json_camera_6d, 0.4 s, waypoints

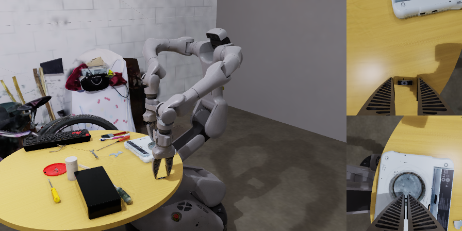R -105 134 1817, 4 95 31, -76 22 -61, 5. L -55 278 1552, -7 87 49, 92 -13 36, 55. Base. Camera 816, 0 -94 -34
{"right": {"position": [-0.105, 0.134, 1.817], "rotation": [0.649, 0.211, -0.731, -0.760, 0.225, -0.610], "gripper": 0.005}, "left": {"position": [-0.055, 0.278, 1.552], "rotation": [-0.378, -0.474, 0.795, 0.923, -0.130, 0.362], "gripper": 0.055}, "base": [0.000, 0.000, 0.000]}

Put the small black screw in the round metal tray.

{"right": {"position": [-0.100, 0.140, 1.817], "rotation": [0.649, 0.211, -0.731, -0.760, 0.225, -0.610], "gripper": 0.001}, "left": {"position": [-0.055, 0.278, 1.552], "rotation": [-0.380, -0.471, 0.796, 0.923, -0.138, 0.359], "gripper": 0.054}, "base": [0.000, 0.000, 0.000]}
